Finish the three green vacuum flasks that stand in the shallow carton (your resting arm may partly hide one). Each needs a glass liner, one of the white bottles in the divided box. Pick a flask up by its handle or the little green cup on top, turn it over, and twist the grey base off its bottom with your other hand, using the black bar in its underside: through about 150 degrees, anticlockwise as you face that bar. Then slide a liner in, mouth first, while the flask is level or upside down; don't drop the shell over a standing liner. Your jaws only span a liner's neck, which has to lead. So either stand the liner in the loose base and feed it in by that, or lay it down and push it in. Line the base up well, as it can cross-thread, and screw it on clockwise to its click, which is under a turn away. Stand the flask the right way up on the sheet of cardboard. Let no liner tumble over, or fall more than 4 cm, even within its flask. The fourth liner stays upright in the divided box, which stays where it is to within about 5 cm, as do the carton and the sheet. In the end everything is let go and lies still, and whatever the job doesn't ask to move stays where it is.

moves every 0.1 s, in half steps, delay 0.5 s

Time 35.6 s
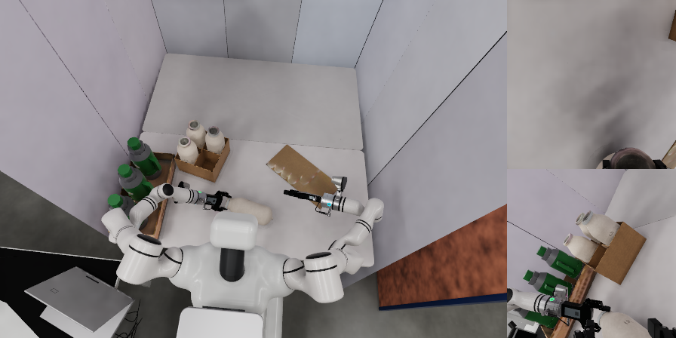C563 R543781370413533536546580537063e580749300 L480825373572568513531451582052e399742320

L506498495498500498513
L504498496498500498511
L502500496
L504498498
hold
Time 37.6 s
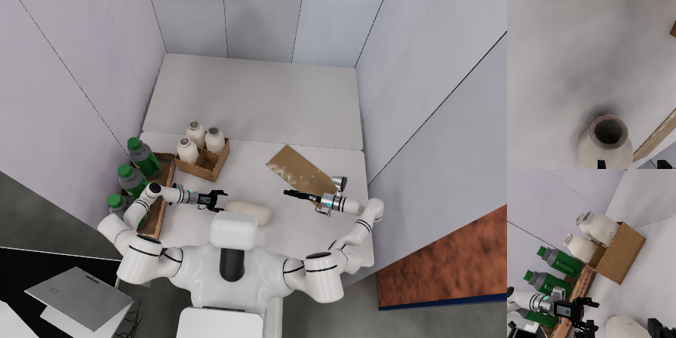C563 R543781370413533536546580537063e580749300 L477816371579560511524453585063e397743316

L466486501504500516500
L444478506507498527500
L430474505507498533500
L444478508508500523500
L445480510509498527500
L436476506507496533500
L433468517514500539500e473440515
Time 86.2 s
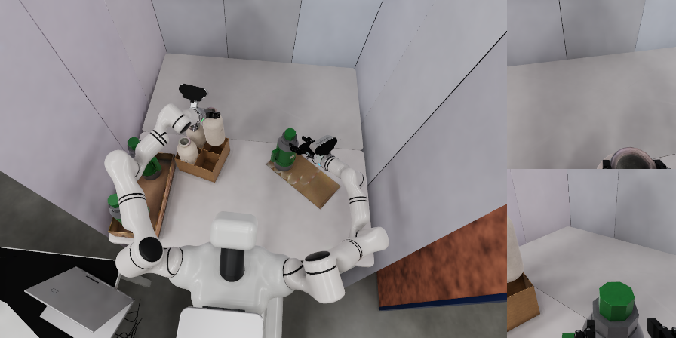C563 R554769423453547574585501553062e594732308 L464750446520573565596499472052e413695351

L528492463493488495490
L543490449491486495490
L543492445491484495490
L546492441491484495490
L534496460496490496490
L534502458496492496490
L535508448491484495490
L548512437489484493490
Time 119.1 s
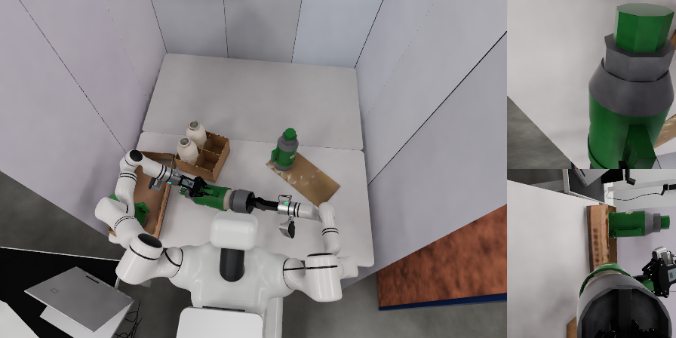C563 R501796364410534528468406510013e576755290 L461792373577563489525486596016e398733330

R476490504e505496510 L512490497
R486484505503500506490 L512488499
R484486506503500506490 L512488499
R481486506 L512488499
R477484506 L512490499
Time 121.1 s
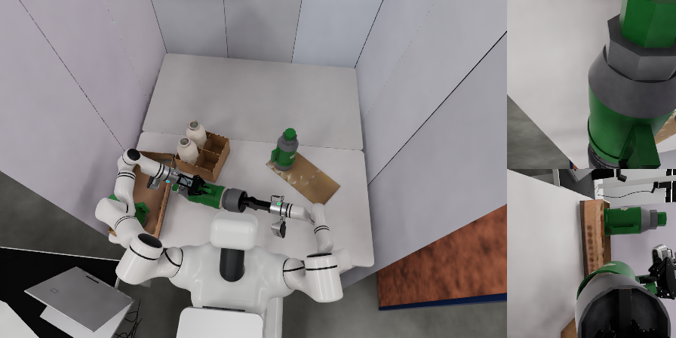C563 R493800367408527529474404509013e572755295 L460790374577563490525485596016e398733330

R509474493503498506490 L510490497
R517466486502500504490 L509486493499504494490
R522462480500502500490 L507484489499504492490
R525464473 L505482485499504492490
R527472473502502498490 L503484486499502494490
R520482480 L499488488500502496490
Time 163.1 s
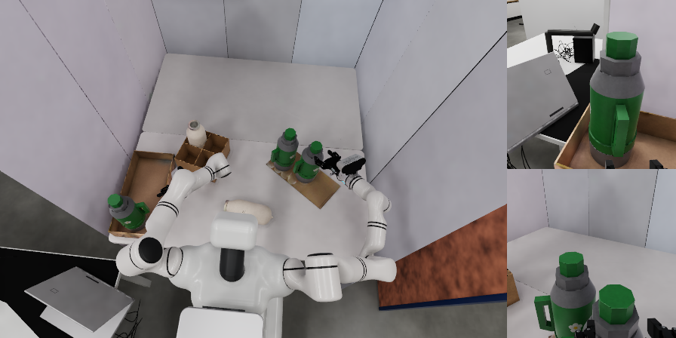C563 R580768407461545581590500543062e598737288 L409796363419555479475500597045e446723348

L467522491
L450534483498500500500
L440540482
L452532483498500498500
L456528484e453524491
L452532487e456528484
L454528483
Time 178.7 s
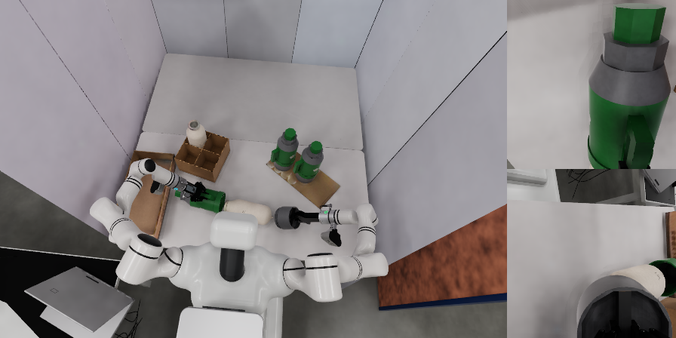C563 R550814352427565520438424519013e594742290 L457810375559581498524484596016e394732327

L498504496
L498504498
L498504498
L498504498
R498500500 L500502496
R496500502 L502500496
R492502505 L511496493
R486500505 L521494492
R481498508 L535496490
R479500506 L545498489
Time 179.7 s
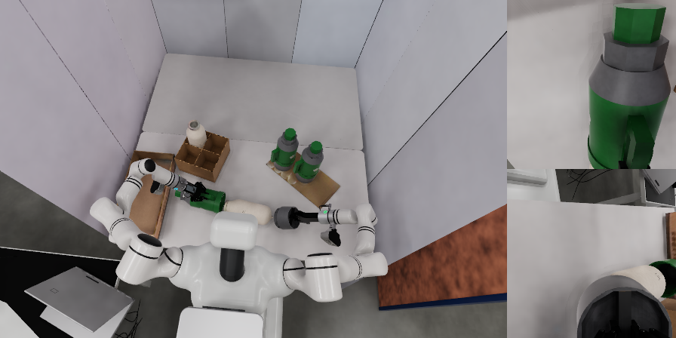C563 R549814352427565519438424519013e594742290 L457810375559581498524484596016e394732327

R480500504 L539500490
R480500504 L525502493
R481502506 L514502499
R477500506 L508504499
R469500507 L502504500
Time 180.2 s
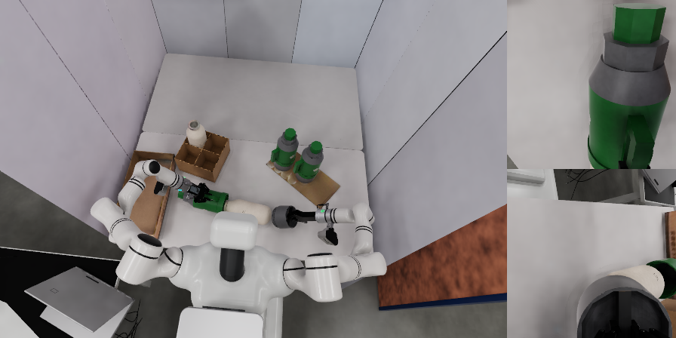C563 R546814353427565519438424519013e593743290 L462810373558581498524485596016e394732327

R463500510 L500502498
R455500513
R447500515 L502502498
R439498516 L502500498502500504490
R435498517 L504500498
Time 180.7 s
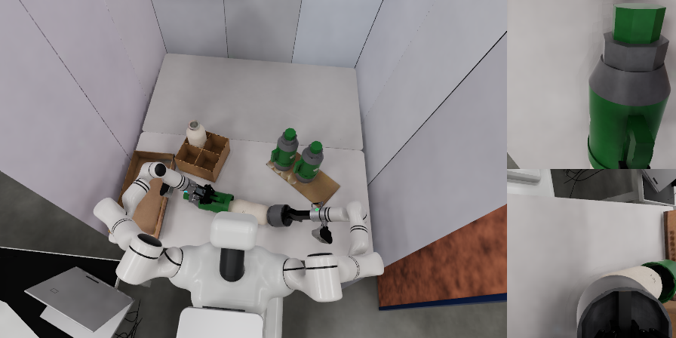C563 R542814355427565519437424519013e592744290 L467810372559581498524485596016e396734327

R434496519 L502500498501500506490
R436496519 L502500498
R438492518 L502500498503502506490
R439490516
R447484515
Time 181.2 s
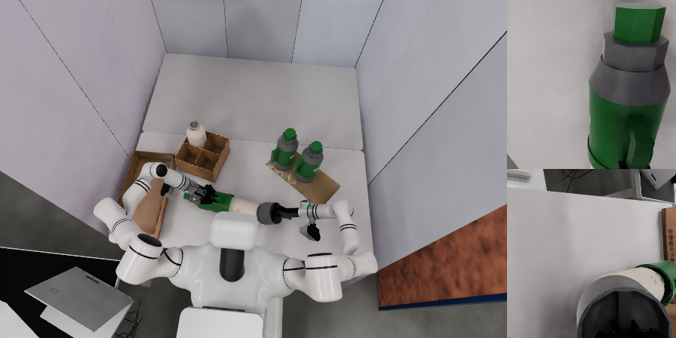C563 R529815358427566519437425520013e588747291 L468810372558581499524484596016e396733327

R453478515 L496502498
R449472513e479508512
R443466514e475510513
R461478508
R473484507
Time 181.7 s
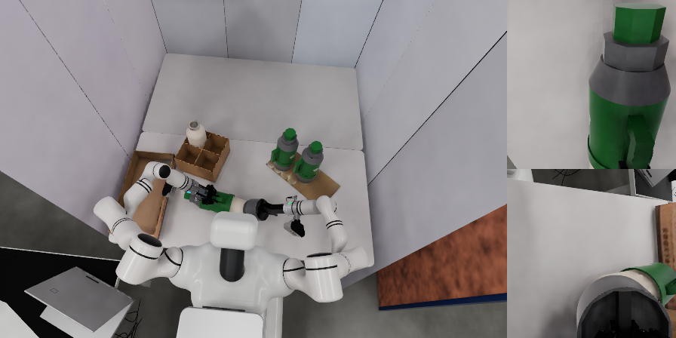C563 R515814361427566519437425520013e583749294 L469809372556583500524484596016e396733327

R486488501502500504490 L496492498498502498490
R496490498503500506490 L494484499497502494490
R504488498503500512490 L490470501497500488490
R508486499504502516490 L493456507496498484490
R510480497502504516490 L490454505494498482490
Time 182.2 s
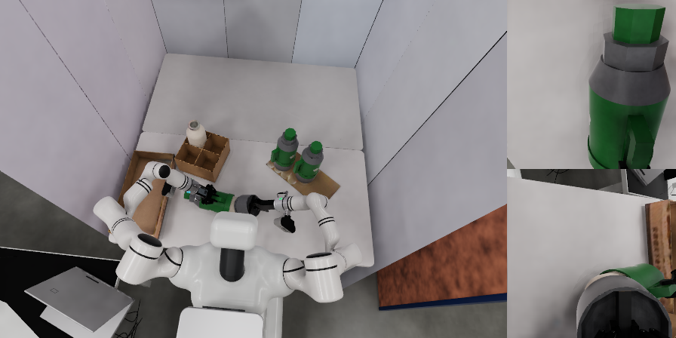C563 R505809365427565519437424519013e579751297 L469809372555583500525484596016e395733327

R506472495502502516490 L490454505496500482490
R502466498504502516490 L488454505496498484490
R500464500504502516490 L488454505494498482490
R492464503504500516490 L490454505494498482490e500500500
R484464506502500516490 L491454507496498482490
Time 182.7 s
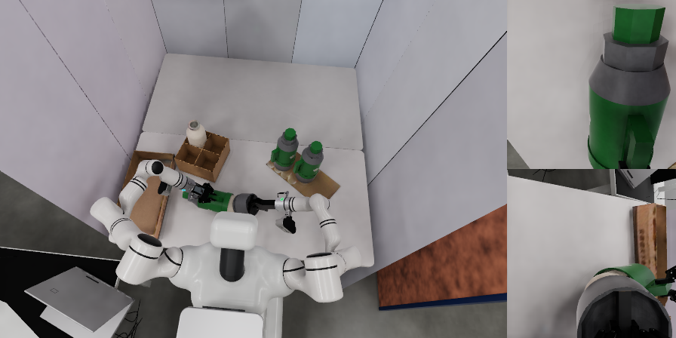C563 R504806364421558521444419516013e579752295 L466804372561579497525485596016e394732327

R478474504502502516490 L498460504498500484490
R477480506506502518490 L498468502497500488490
R475496507504500522490 L500476504499500492490
R473508509504500524490 L502484504
R479506506502500516490 L504488502
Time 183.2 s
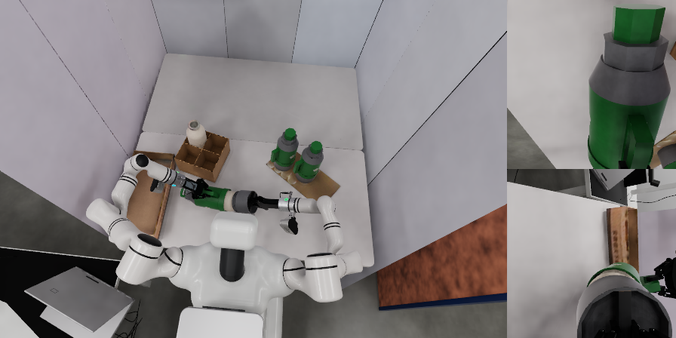C563 R504798364415547523455412513013e579752293 L463796372570571494522486596016e392730326

R478502504499502508490 L504488504
R481500506 L504488504
R481500506500500504490e499498510 L502490504
R484502506e503496512 L502492502
R493500509 L502494502
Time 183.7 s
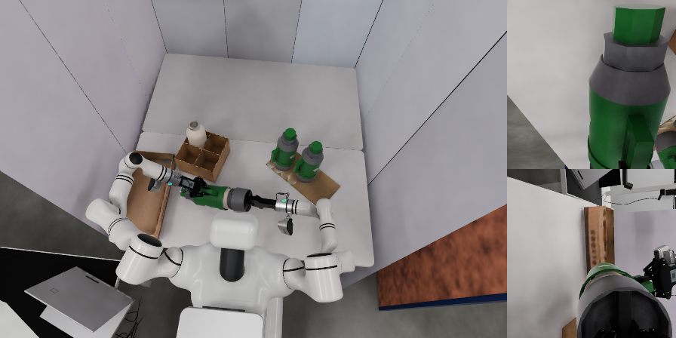C563 R498796366408531525470405509013e573755294 L462791372575566493521486597016e392730327

R491500507 L502496502
R488502505
R486502503
R492502503
hold
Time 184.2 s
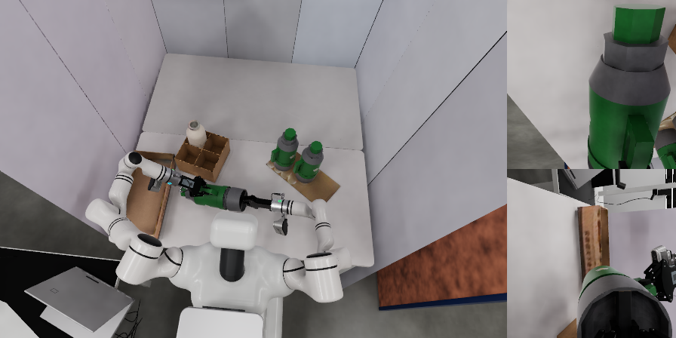C563 R493797367407528525473404509013e571755296 L462790373576565493521485597016e392730327

Re508496503
Re508496503
L504498500
L504498500
hold
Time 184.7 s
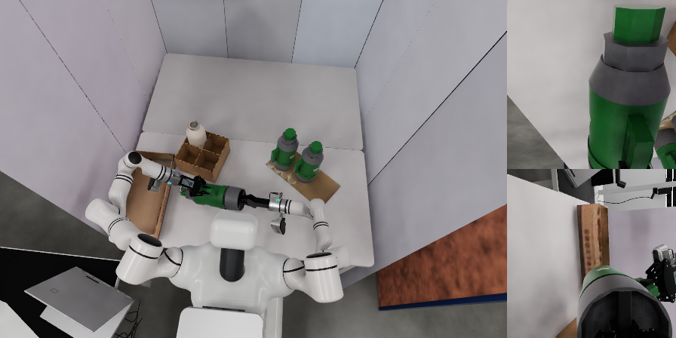C563 R491797367407528526474404509013e570755297 L462790373576565493521485597016e392730327

hold
R498500500459512512490
R498500500418524524490
R498498500408528525490
R498498500408528525490
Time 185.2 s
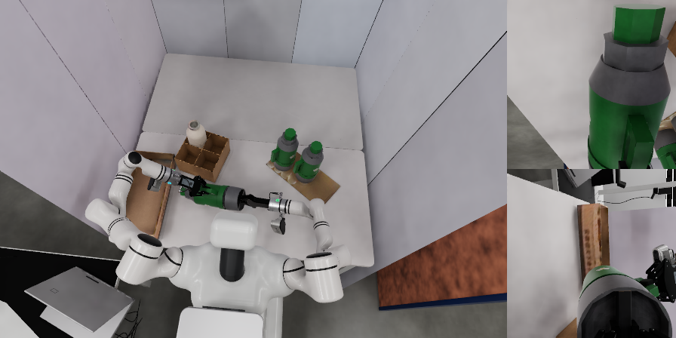C563 R491797368407528526473404509013e571754297 L461790373576565493521485597016e392730327

R500500500408528525490 L502498500
R500498500406528526490
R500498502408528525490
R500498502410528525490
R500498502408528525490
R500498502408528527490 L500500500
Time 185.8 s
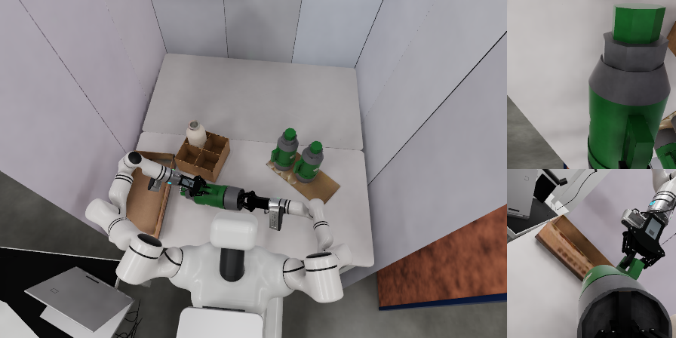C563 R491797368408528526498429570013e572754298 L462790373576565493521485597016e392730327

R500498502408528525490
R500500502408528525490
R500498502410528525490
R500498502408528525490
R500498504408528525490
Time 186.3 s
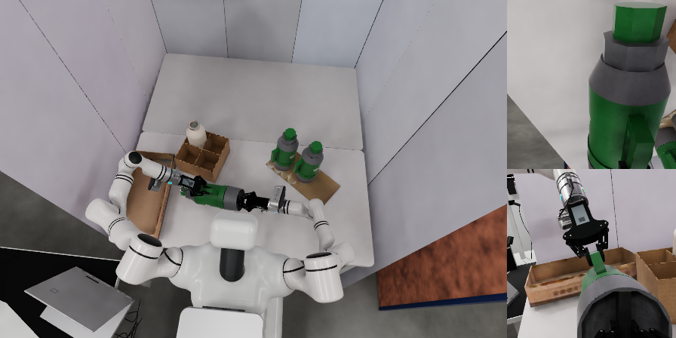C563 R490798368407528525532523592013e574753298 L462789373576564493521485597016e392730327

R500500504408528525490
R500500504449516515490
R502498504488504503490
R502498504
R502498504
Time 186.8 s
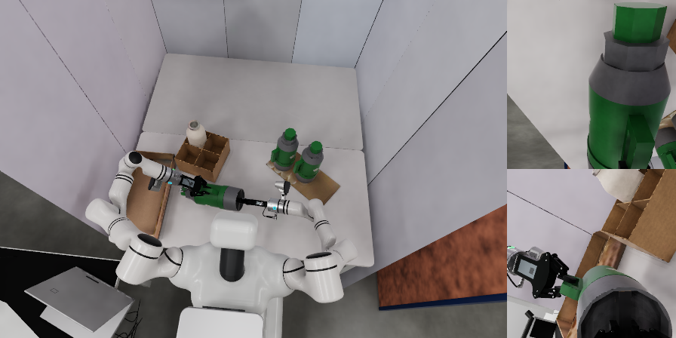C563 R490798367407528525536586536013e576752299 L462789373576565493522485597016e392730327

R502498504
R502498504
R502498504
R502498504
R502498504500502500518
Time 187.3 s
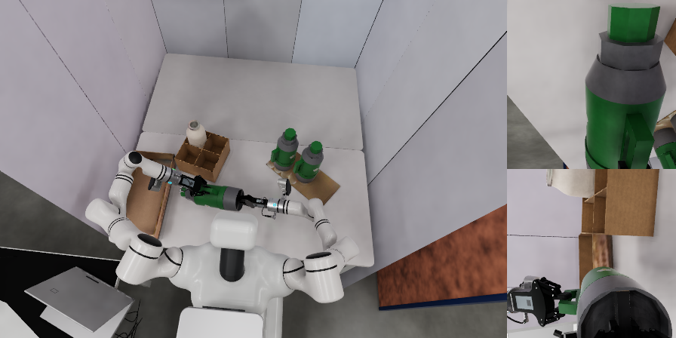C563 R490798367407528525527596495013e577751300 L462789373576565494521485597017e392730327

R500500504500502500518
R500500500500500500515
R500502496
R500502496
hold
hold
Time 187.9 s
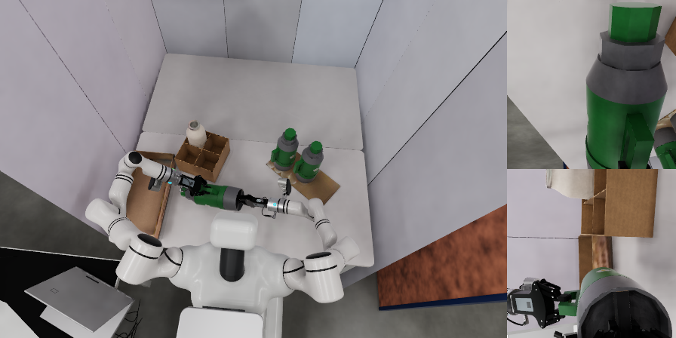C563 R490798368407528526527596494021e578751300 L462789373576565493521485597016e392730327

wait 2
R516496494
R531490491
R557486488
R571482487502502500500
R550490493
R526494499506500495500 L502498502504506504490
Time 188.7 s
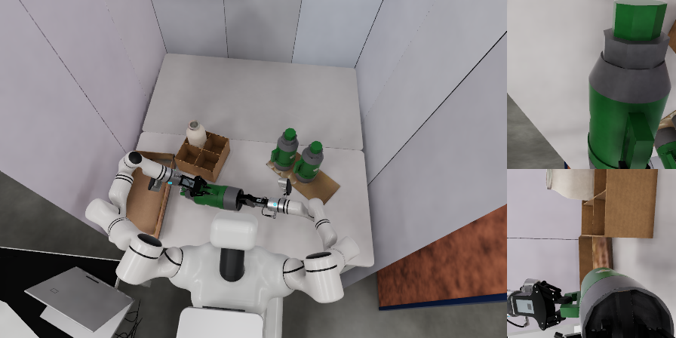C563 R490797368407528525527596494030e578750300 L462789373576565493521485597016e392730327

R514488503509498493500 L502496502509512507490
R513490507511500491500 L504490504517520512490
R509492511513500489500 L502488502522526516490
R507492511513498489532 L504486504524528518490
R507492509513498491532 L504488504524528518490
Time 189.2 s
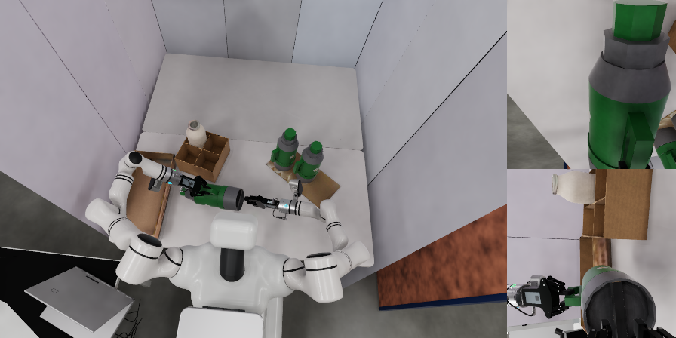C563 R501794365407528525528596496030e585748296 L462789373576565493522485596016e392729327

R505492510513498491521 L504486504524530518490
R503490510513498489506 L504486504524530518490
R505492510513500489500 L507486505524528518490
R505492510515498490500e506498495 L507486507526528517490
R505494510515498490500 L511488511526530517490
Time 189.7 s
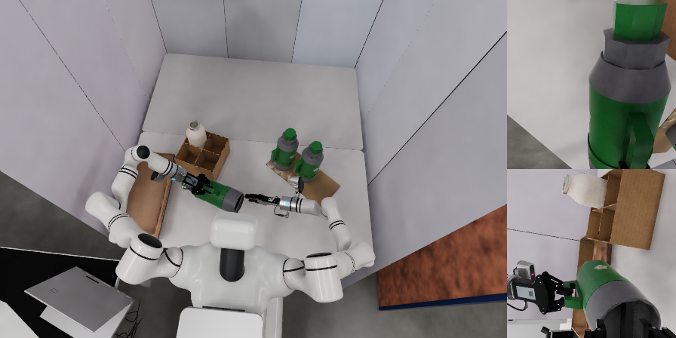C563 R502791367409532526534594506041e587746295 L464787373568573490540475588016e393726330

R503490510513498491500 L514490515524530518490
R503490508513498489500 L520492522524530516490
R505494510513498489500 L525494528526528516490
R503492510513498491500 L534500535526528516490
R503492510515498490500 L538502540526530516490
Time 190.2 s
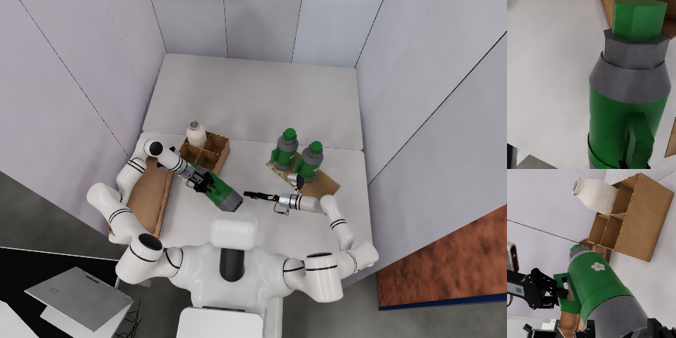C563 R502788369411536529543588520062e590744295 L467783373552585491567466566016e396720337

R503492508515498490500 L545506552525530514490
R503492508513498489500 L550510555523530514490e574496533
R503492508513498489500 L550516559523528514490e577500526
R503492508513498491500 L550520555522528514490
R503496506508500495500 L534514539515518509490
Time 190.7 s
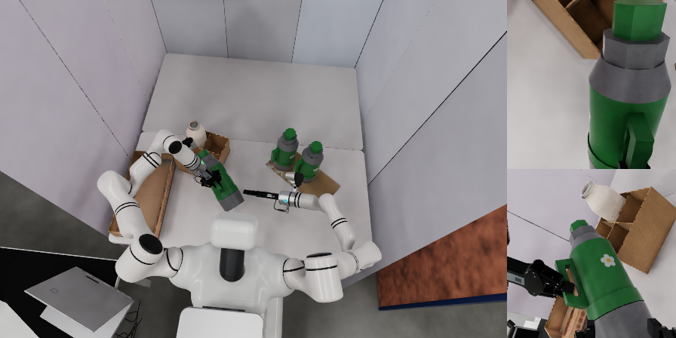C563 R502785371414540531549581531062e592742295 L472783378538593497586466539016e405715344

R503496506509500493500 L534512541517518508490
R503494506511498491500 L535522553521524512490
R502496504508498495500 L532514541515516509490
R503496506510500495500 L532512535515518509490
R501494508511500491500 L526522542521526512490
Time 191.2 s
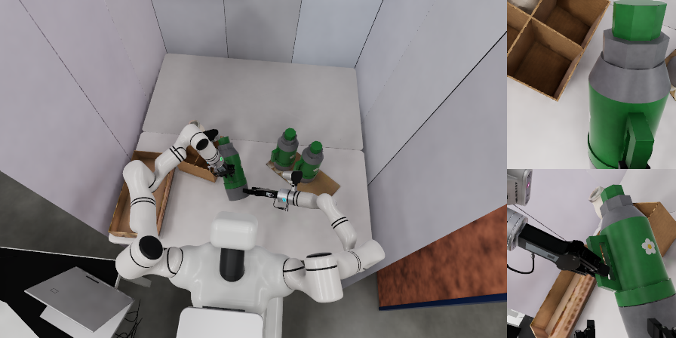C563 R502783373417543534555573541062e593741296 L484787390527596506595472510016e422713351

R501492508513498491500 L528522539525530514490
R503490510515498490500 L523520530525530514490
R501490508513498491500 L512516519523530514490
R501492508513498491500 L503512512525530514490
R501492510515498490500 L491514495527526507490
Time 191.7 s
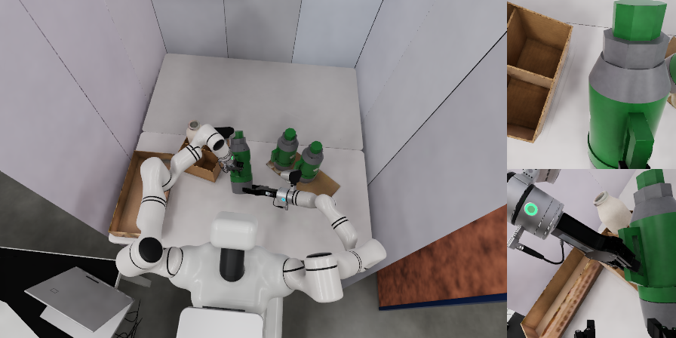C563 R502782374419545537558566548062e594740296 L491792399521597514597480489016e433713352

R499492508515498490500 L480514484530522501490
R499490508513498491500 L463516476533518493490e392554469
R499490510513498489500 L457516468535516484490e380566448
R499490510515496488500 L450522465532514483490
R499488508515496490500e496504500 L450524465532514483490
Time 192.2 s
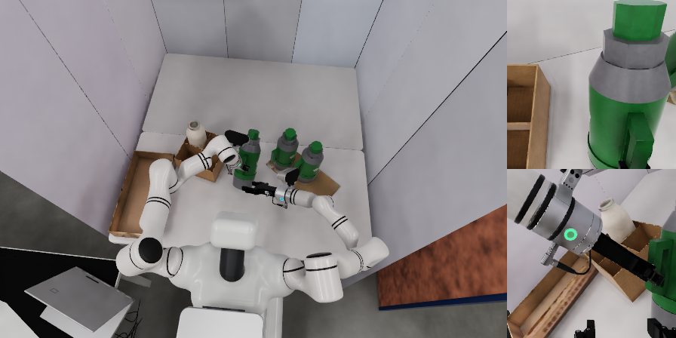C563 R502780376422547541562554557062e596738297 L496797402517594529592495461016e435716351

R499490510513498491500e496506498 L450526467532512481490
R497490508513498493500 L448528467530512479490
R497490508515496490500 L451530471528512481490
R495488509515498490500 L453530473526510483490
R495488509513498491500 L466524477519508488490
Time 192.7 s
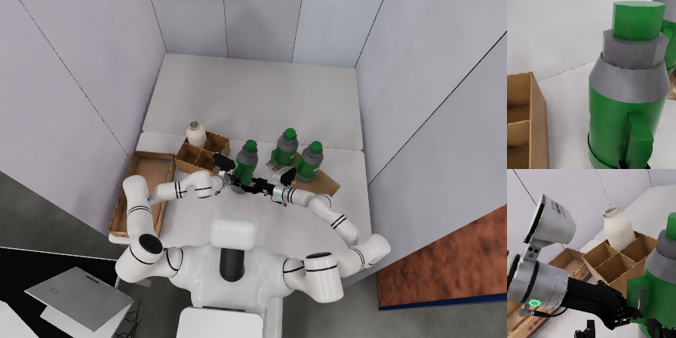C563 R502778378425548544564542564062e597736298 L490801394531582548585499447016e413728343

R495488509513496493500 L476520482513506491490
R495488509515496492500 L489512491508504495529
R495488511515498490500 L495506494502502500529
R495488509513498491500 L498502498500500502524
R495486509513496491500 L498502498502500502506
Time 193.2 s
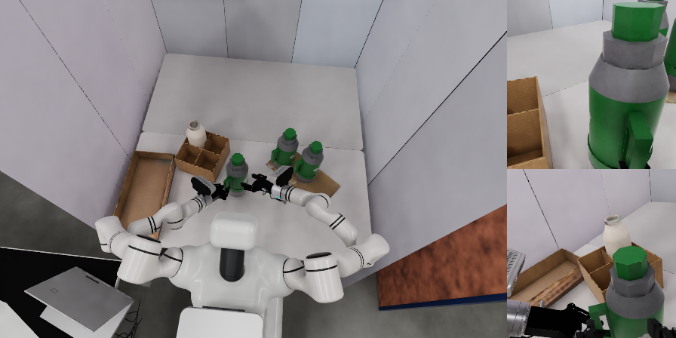C563 R501775380428549549566526570062e596736299 L479808386551559562578499437016e392741311

R495486511513496493500 L487500487
R495486511515498492500 L477496476
R497490508512498495500 L469492469
R496494504 L469494471
R500496504502500498500 L471496475
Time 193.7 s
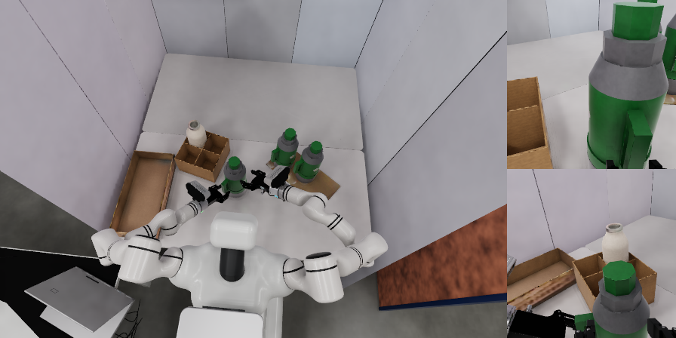C563 R501773383431549553566512574062e595737300 L477809384555554564576499436044e391743302

L476496480
R498496502 L480496484
L484498485
L487498487
L487498489
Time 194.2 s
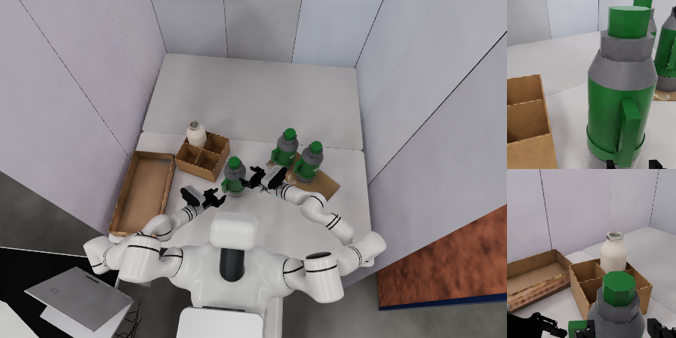C563 R500770385433548556565502576062e594737301 L472808378555554564576499435044e388742295

L487498491
L489498491
L489498491
L493500495
L496502498
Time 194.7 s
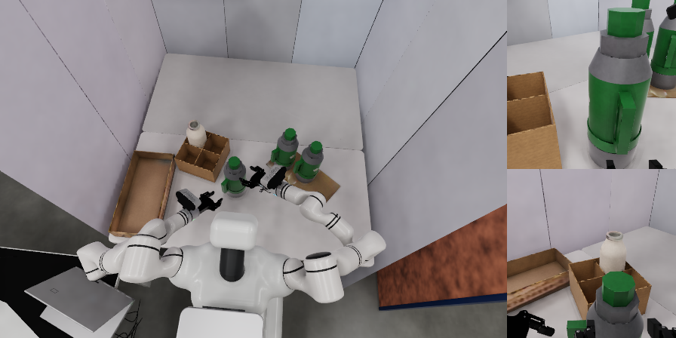C563 R500770385433548556565501576062e594737301 L469807374555554564576499436044e386739291

hold
hold
hold
hold
R489500515
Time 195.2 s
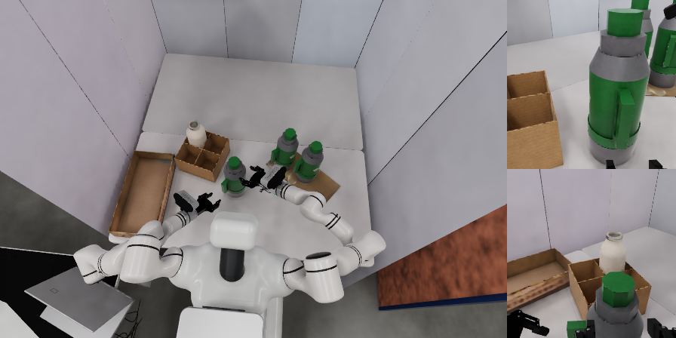C563 R500770385433548556565501576062e594737301 L467806373555554564576499436044e385738288

R479502530502500500500
R464504544
R455506551
R467502531
R468504523
R463512530500498500500
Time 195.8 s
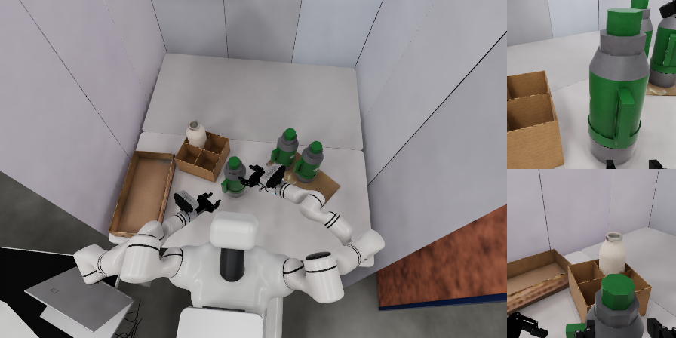C563 R499770387433548557565501576062e593737303 L467806373554554564576500435044e385738288

R462512526
R470506517
R485504508500498500460
R494502501500498498460
R500504498498500498460
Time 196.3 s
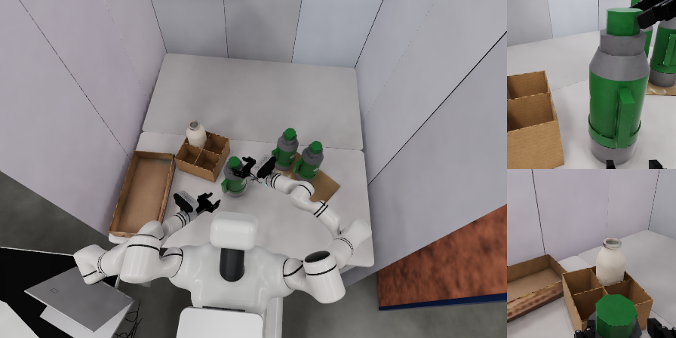C563 R491771397433547557565500576062e585739312 L467806373554554564576500435044e385738288

R502504500498500500460e496506496
R502504500500500500460
R502504500498502500460
R502504498
R502504498
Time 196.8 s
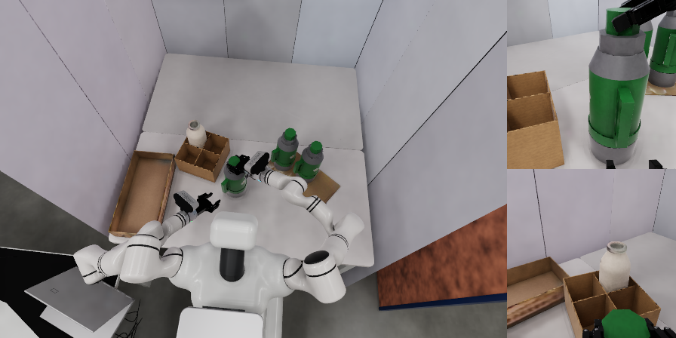C563 R486772400432547556564500577046e581739316 L467806373554554564576500435044e385738288

hold
hold
R504490500
R508476499
R527452493500504500490
